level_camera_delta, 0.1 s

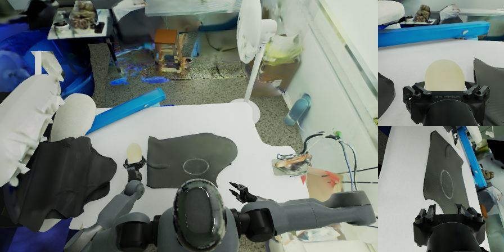R 229 1302 370, -62 51 60, -3 -78 63, 44. L -365 1363 584, -21 48 85, 97 1 23, 95. Camera 1412, -1 86 51, 100 1 0

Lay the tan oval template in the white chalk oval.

R500500500500500500501 L553493494500528500466
